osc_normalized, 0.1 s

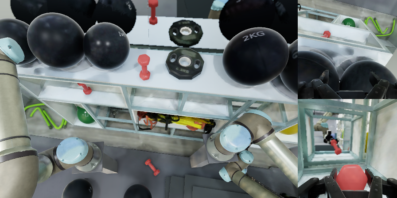R 163 -679 379, 89 -43 -13, -43 -90 3, 62. L 376 590 1057, 47 -2 -88, 1 100 -1, 88. Camera -172 19 1629, 46 -1 -89, -7 -100 -2

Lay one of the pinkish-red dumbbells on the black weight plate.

[-0.001, -0.001, 0.034, -0.006, -0.017, 0.001, 0.49, 0.000, 0.000, 0.000, 0.000, 0.000, 0.000, -1.00]
